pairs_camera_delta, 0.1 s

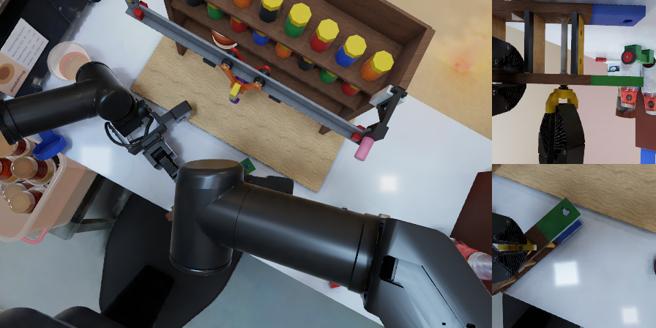R -59 45 708, -6 8 100, -13 99 -8, 7. L -116 78 742, 64 77 -2, 8 -10 -99, 12. Camera 840, 9 -9 -99

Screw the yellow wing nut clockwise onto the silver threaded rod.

R: position x=-2 y=-1 z=+1 rotation rx=-1.9 ry=+0.8 rz=+17.0 grip=-7 | L: rotation rx=-0.1 ry=-0.1 rz=+0.0 grip=-12
